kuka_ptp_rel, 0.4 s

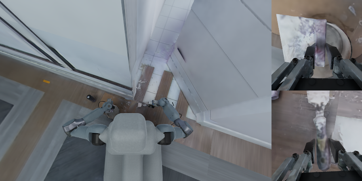R joints -58 46 -7 83 -10 -10 -53, 329 -194 66, 5 46 -89, 99 -12 0, 30. L joints 53 -31 25 -109 -105 35 -57, 287 268 122, 11 4 -99, -2 -100 -4, 21. Camera 37 -33 1549, 32 0 -95, 0 -100 -1

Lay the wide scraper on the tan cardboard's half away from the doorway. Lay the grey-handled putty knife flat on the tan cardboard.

R: PTP_REL {A1 -2.46, A2 3.58, A3 -1.22, A4 4.77, A5 -1.86, A6 -7.35, A7 3.32}
R: GRIP(0.0)
L: PTP_REL {A1 -7.00, A2 6.59, A3 9.00, A4 1.29, A5 11.05, A6 5.19, A7 16.00}
L: GRIP(10.3)
